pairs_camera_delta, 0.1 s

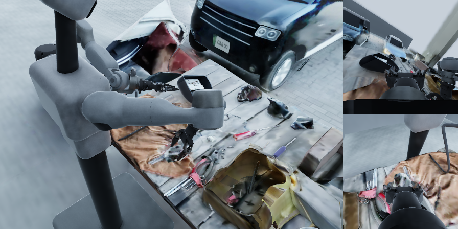R 14 178 1276, -50 76 42, -35 -62 70, 85. L 20 -133 1402, 97 8 22, 20 23 -95, 89. Camera 1029, 0 -75 -66

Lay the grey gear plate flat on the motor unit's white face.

R: position x=+20 y=-42 z=+6 rotation rx=-1.0 ry=+6.3 rz=+4.9 grip=-12 | L: position x=+0 y=+0 z=+0 rotation rx=-0.1 ry=-0.1 rz=+0.0 grip=+1
